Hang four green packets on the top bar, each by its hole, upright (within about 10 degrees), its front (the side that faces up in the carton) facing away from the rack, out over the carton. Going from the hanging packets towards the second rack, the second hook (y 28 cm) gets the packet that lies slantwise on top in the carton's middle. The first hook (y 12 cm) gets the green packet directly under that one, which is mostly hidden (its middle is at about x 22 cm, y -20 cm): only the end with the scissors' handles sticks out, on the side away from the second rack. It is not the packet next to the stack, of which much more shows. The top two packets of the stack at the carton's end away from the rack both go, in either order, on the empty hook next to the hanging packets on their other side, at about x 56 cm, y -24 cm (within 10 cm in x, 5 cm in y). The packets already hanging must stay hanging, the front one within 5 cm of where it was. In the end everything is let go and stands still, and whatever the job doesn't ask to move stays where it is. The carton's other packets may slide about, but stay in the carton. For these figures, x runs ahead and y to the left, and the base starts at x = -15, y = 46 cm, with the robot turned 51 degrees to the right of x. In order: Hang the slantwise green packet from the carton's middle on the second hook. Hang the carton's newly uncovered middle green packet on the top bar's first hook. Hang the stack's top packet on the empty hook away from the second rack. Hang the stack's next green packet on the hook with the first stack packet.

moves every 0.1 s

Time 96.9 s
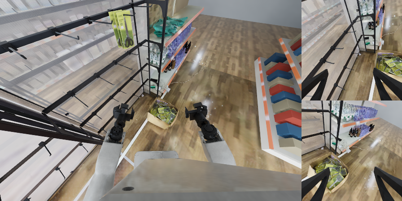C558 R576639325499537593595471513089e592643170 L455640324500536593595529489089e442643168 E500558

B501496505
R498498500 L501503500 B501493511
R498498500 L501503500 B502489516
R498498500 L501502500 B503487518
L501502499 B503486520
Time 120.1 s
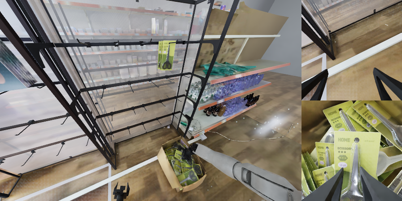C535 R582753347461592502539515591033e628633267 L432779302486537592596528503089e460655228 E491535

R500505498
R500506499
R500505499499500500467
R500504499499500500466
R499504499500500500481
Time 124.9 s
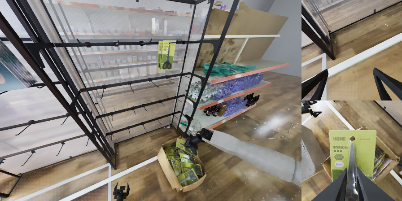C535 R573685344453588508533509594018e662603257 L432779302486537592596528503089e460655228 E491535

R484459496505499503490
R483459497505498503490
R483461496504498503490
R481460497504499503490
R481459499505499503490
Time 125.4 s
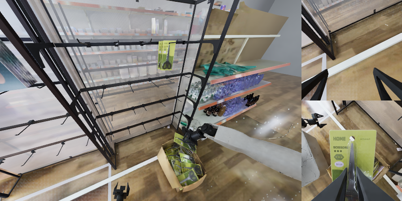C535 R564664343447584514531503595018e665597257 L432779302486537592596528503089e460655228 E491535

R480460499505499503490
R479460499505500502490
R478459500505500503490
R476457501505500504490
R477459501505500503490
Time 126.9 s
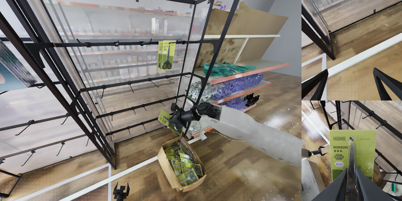C535 R530606343435568533535488593018e657596274 L432779302486537592596528503089e460655228 E491535

R470449507507502504490e493470537
R467442508508502505490e489468541
R463436509509503506490e485468544
R459431510510503507490e480470547
R455427510511504508490e475471550
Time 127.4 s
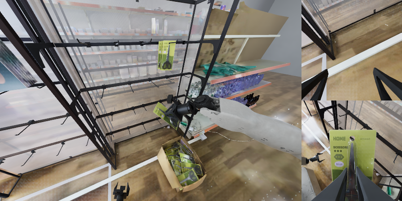C535 R522591346434563540539484590018e654588285 L432779302486537592596528503089e460655228 E491535

R462441506509502506490e480472542
R460439506509502507490e475475542
R459436508509503507490e471478543
R458435509510504508490e467481544
R457437508510503508490e464484542
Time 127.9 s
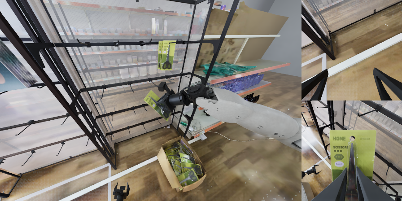C535 R508572348431553549545479587018e645581298 L432779302486537592596528503089e460655228 E491535

R460442509510503508490e465485538
R465450507508503508490
R471458507507503507490
R472464508507503507490e476485522
R473464509507503508490e479479520
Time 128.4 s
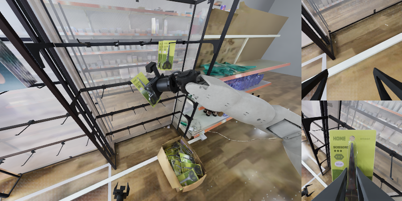C535 R494551353429538559553475581018e631577311 L432779302486537592596528503089e460655228 E491535

R474459510509503508490
R477459513509505509490
R476464512509504510490e477485516
R478471512509504510490e482485513
R483469514510505509490
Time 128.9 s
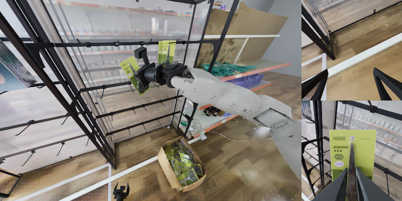C535 R481533359429516569564473572018e619569319 L432779302486537592596528503089e460655228 E491535

R487470516510506510490
R488476516509505511490
R490488507505502506490
R496499501
R499502500
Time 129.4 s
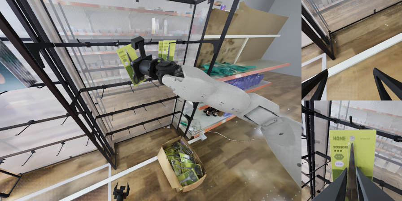C535 R478523364432500574571475566018e613569322 L432779302486537592596528503089e460655228 E491535

hold
hold
hold
R501502500
R500502500
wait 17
R498490497497500499490
R495479493495500498490
R494469492496501499490
R490464490496500499490
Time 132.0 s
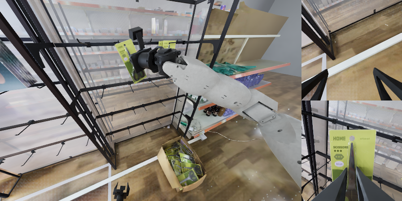C535 R477517363434508575572477566018e609564324 L432779302486537592596528503089e460655228 E491535

R490482495497499499490e492476506
R493493501e501480502
R497499504
R500501507
R499502504
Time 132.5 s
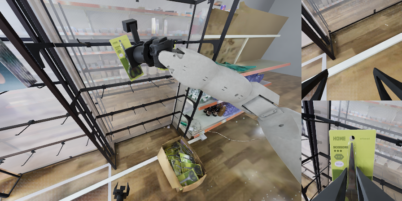C535 R474514362433510574571478567018e607558325 L432779302486537592596528503089e460655228 E491535

Re503494499
Re504494499
R501498500
R501498500
hold
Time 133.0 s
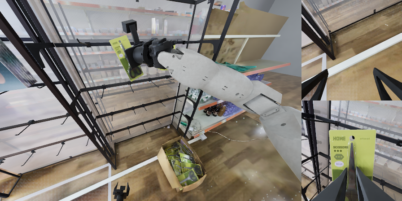C535 R473515362433510574571477567018e607556325 L432779302486537592596528503089e460655228 E491535

hold
hold
hold
hold
hold
R500502500
R500502500
R500502500
hold
R500502500
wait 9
R498502502
R495503503
R493503504
R493502504e498491501
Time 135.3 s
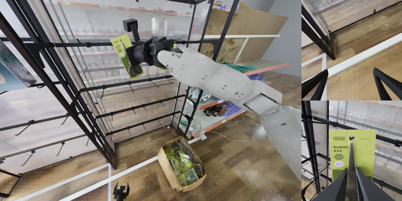C535 R473514365434509575572478566018e607556325 L432779302486537592596528503089e460655228 E491535

R492503503e499489501
R493500502
R496500503
R496503504
R496505506
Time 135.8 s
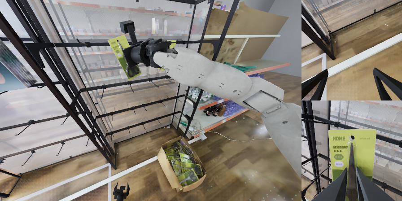C535 R471515365433509574571478567018e606553326 L432779302486537592596528503089e460655228 E491535

R497505507
R497507507e500497500
R498508507e501497500
R499507508
R498506507
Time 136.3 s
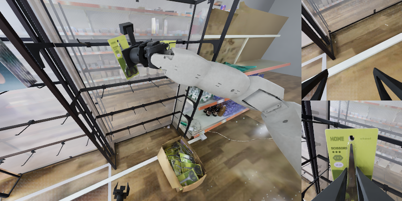C535 R469515368433508573571478567018e606552326 L432779302486537592596528503089e460655228 E491535

R497506509
R497505510
R498504509
R500505506
R501506505
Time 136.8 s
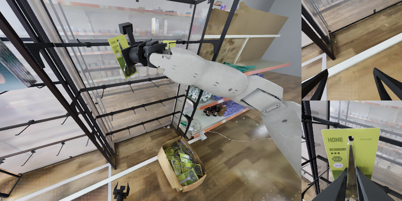C535 R468515369432508573570478568018e605551326 L432779302486537592596528503089e460655228 E491535

R501506505
R501506505
R501505505
R501505504
R500500500500500500490
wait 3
R504498496498502498490
R509495491496503495490
R510494488496503494490
R509490486497503495490
R504492489e506477497
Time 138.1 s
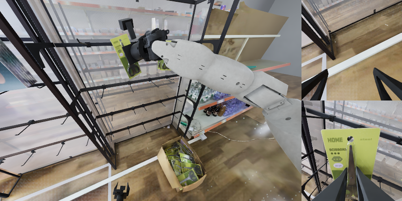C535 R472514367438519576573477565018e605547326 L432779302486537592596528503089e460655228 E491535

R503494489499500498490e509473495
R505492489499501497490
R508490491500502498490
R505492493500501499490e508475493
R500500497e509474493
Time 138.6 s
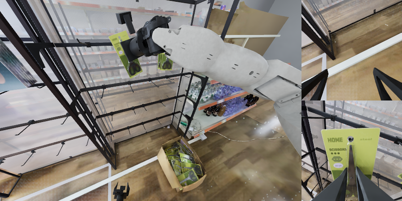C535 R473512364440524576573476564018e607537324 L432779302486537592596528503089e460655228 E491535

R499499501e506478494
R497497501
R496500502
R497501501
R498502499e502494498
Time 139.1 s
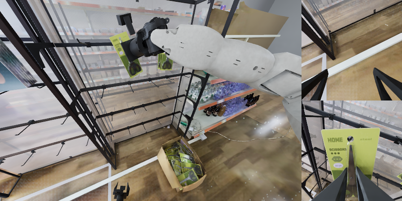C535 R473512366441524577573476564018e609531323 L432779302486537592596528503089e460655228 E491535

R498502497e502494498
R499499496
R498499496
R498500497
R499501498
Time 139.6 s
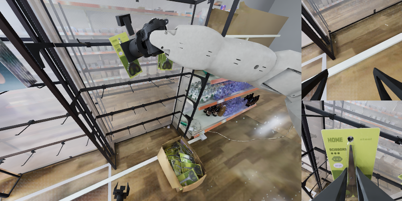C535 R472513365440524577573475564018e609530323 L432779302486537592596528503089e460655228 E491535

R500502499
R499502499
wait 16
R498503501
R496504503
R495505504
R495505504e498491498
R494506504e498489498
R495502503
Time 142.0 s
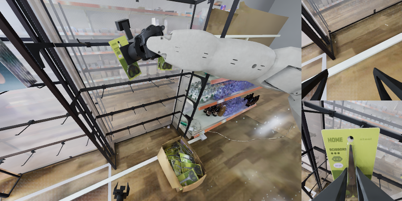C535 R470515367441524577573475564018e608527322 L432779302486537592596528503089e460655228 E491535

R495499503
R496503505
R497506505
R498506506e500494498
R498507506e500492497
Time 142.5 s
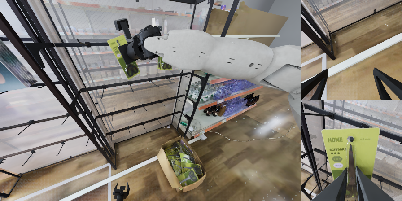C535 R469516369440523577573476564018e607526322 L432779302486537592596528503089e460655228 E491535

R499504506
R498502505
R497503506
R497503507
R497502508e497494499
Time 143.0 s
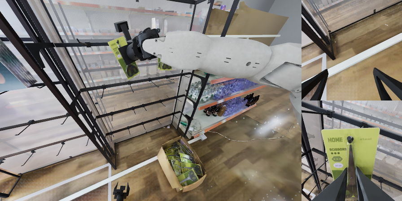C535 R468517372440523577573476564018e606525322 L432779302486537592596528503089e460655228 E491535

R498501506e498493498
R499499503
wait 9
R500502500
R500502500
R500502500
R500502500
R500502500
hold
R500502500
hold
R500502500
R500502500
R500502500
hold
R500502500
hold
hold
R497502503502501503490
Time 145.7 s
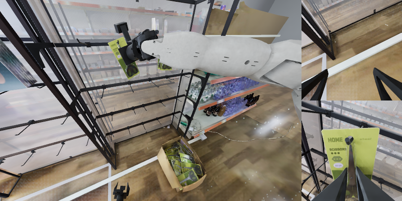C535 R467517373440522577573476564018e606523322 L432779302486537592596528503089e460655228 E491535

R495501507503502506490
R492504508503503509490
R492507507503504511490
R491507506503504512490
R491507505503503511490
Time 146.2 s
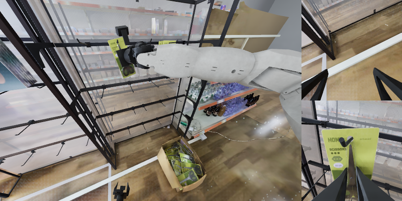C535 R463517376442507581580486558018e602529324 L432779302486537592596528503089e460655228 E491535

R491506505504502510490
R493505505503503510490
R495505505502503508490e492506503
R494505504502502507490e492505503
R494500504504502508490
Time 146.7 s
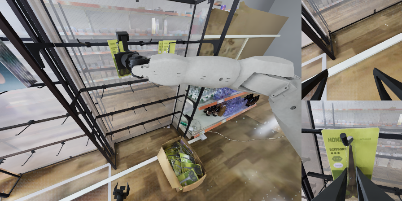C535 R460518378445496584584495554018e598533326 L432779302486537592596528503089e460655228 E491535

R495502504503503507490
R496505502501501504490
R498504501
R500502501
hold
R501502501
R501502501
R500502501
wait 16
R500502499
R500502500
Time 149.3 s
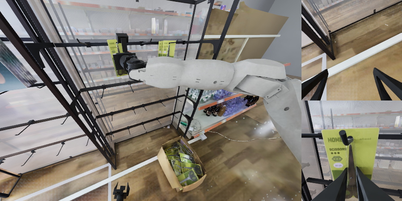C535 R459518379448490585585500553018e595535327 L432779302486537592596528503089e460655228 E491535

R500502500500500500533
R500502500500500500533
R500502500500501500526
R500502500499500500507
hold
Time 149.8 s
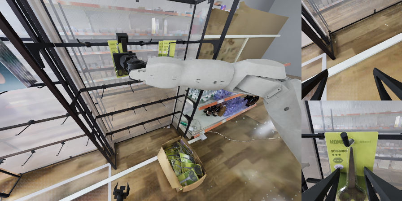C535 R459518379448490585585500553048e595535327 L432779302486537592596528503089e460655228 E491535

hold
R500502500
R501502497
R503502494
R503501493
R503501492
R507501488
R509501483
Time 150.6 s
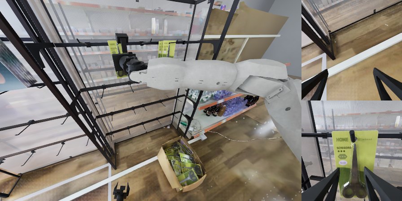C535 R460518374447490584585500553049e597535327 L432779302486537592596528503089e460655228 E491535

R516505478501498500500
R524509477502496501500
R526510482501497501500
R529515490501495501500
R530519493501493502500
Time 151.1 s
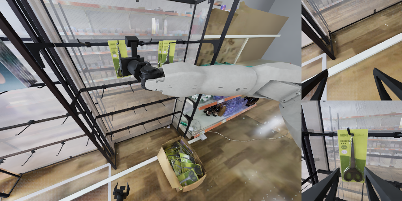C535 R470521364440486579580500561049e610538323 L432779302486537592596528503089e460655228 E491535

R535525496501493502500
R529520501500496501500e533524487
R527518499501496501500e532526485
R529520495501494502500
R531524492501492502500
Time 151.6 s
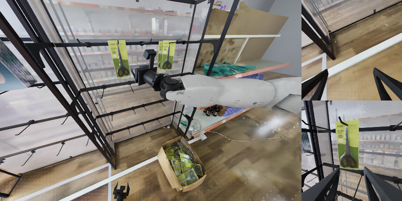C535 R483530361431482570571501570049e628548316 L432779302486537592596528503089e460655228 E491535

R528518499501496502500
R529518501500496501500
R529519496501493502500
R532522493502493502500e535525470
R528520500500497501500e526522476
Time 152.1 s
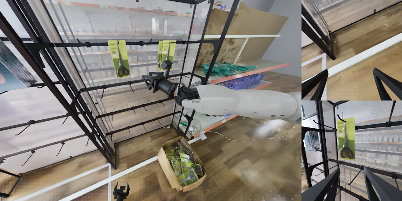C535 R496538359424478562563501578049e644555305 L432779302486537592596528503089e460655228 E491535

R527524499499496501500
R530520495501493502500
R533521494502493502500
R528517500501497501500
R527520499500496501500
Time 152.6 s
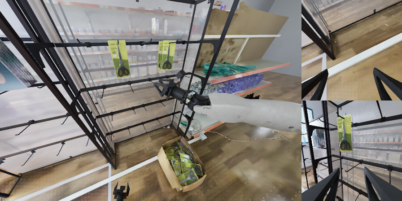C535 R509546357419475553554501584049e656561292 L432779302486537592596528503089e460655228 E491535

R529519495501493502500
R532521496501494502500
R528519500501497501500e515511475
R523516500501497501500e512510480
R519516498500496501500
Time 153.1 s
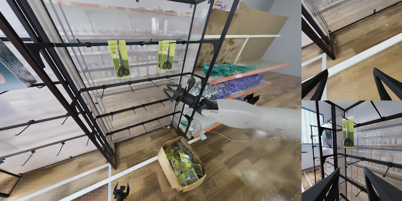C535 R521553355414471542544500590049e664564281 L432779302486537592596528503089e460655228 E491535

R517514498500497500500
R514512499500498500500
R513509500500499501500
R510508500500499501500
R508508499
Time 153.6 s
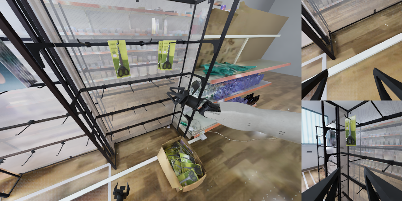C535 R525556353413470538540500592049e666564277 L432779302486537592596528503089e460655228 E491535

R508507500500498500500
R508506500
R509506501500499501500
R506506500
R503505501
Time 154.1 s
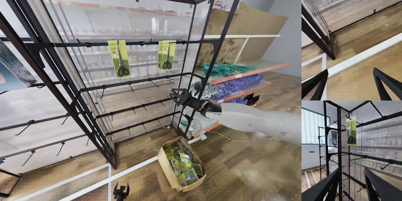C535 R528558353412469535537499593049e668565275 L432779302486537592596528503089e460655228 E491535

R501503500
hold
hold
R501502500
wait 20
R500503501e500502500
R500506503500500498500e499503501
R500511505501500497500e499504502
R500518509501500496500e498506503
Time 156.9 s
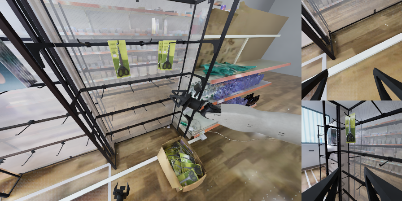C535 R530562355411471536538499593049e668565275 L432779302486537592596528503089e460655228 E491535

R501522512502500495500e497507505
R501528514501500493500e496508505
R500533514501499492500e495510507
R501538516502499491500e494512507
R502544518501499490500e493514508
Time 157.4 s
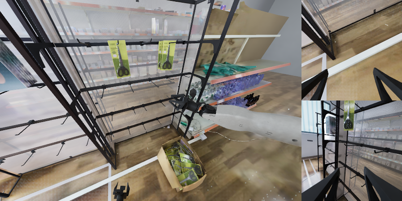C535 R531576362408482534536490593049e666569277 L432779302486537592596528503089e460655228 E491535

R503550519500499489500e493515507
R505555519500499488500e493517507
R507561518500499487500e492518507
R509566517500499486500e492519506
R512569517499499485500e491521505
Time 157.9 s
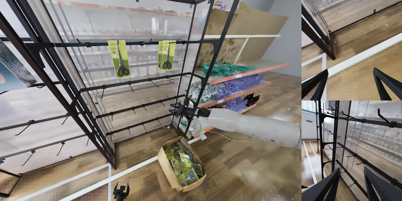C535 R535605371405503532531480593049e662576280 L432779302486537592596528503089e460655228 E491535

R514573515498499485500e491522505
R517576512497499485500e491523504
R519580509496499484500e490524503
R522584505495499483500e490525501
R524584502495499483500e490526500
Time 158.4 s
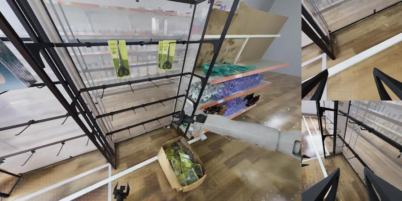C535 R546643376410532529522476595049e658587280 L432779302486537592596528503089e460655228 E491535

R527583499495499484500e490526499
R529585495494499484500e489526498
R532584490492499484500e490526497
R533582486492499484500e490526495
R534578483492499484500e490525494
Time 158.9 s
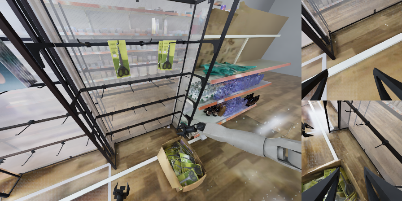C535 R561679374421557523514480597049e654597279 L432779302486537592596528503089e460655228 E491535

R535575479492499485500e490525493
R535572476491499486500e491524492
R535567474491499487500e491523492
R534562473492499487500e492521492
R532555473492500488500e493519492
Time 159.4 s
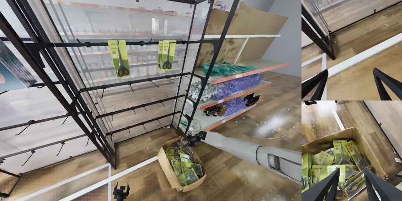C535 R582715361440579511507492599049e650607275 L432779302486537592596528503089e460655228 E491535

R530549473492500489500e493518492
R527543474493499491500e493516492
R524537476494499492500e494514493
R520531479495500493500e495512494
R515524484496500494500e496510495
